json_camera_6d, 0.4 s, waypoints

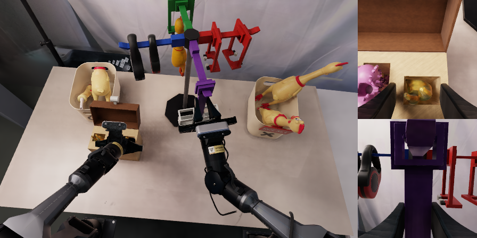R 68 -50 607, -18 -95 25, 98 -16 9, 26. L -203 80 800, 4 -16 99, 100 10 -2, 49. Camera 902, 2 -44 -90
{"right": {"position": [0.068, -0.050, 0.607], "rotation": [0.042, -0.258, -0.965, 0.983, -0.161, 0.086], "gripper": 0.026}, "left": {"position": [-0.203, 0.080, 0.800], "rotation": [0.092, -0.983, -0.161, 0.995, 0.096, -0.022], "gripper": 0.049}}

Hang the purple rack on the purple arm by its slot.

{"right": {"position": [0.068, -0.050, 0.607], "rotation": [0.042, -0.256, -0.966, 0.983, -0.160, 0.086], "gripper": 0.050}, "left": {"position": [-0.203, 0.080, 0.800], "rotation": [0.091, -0.984, -0.155, 0.995, 0.096, -0.023], "gripper": 0.007}}
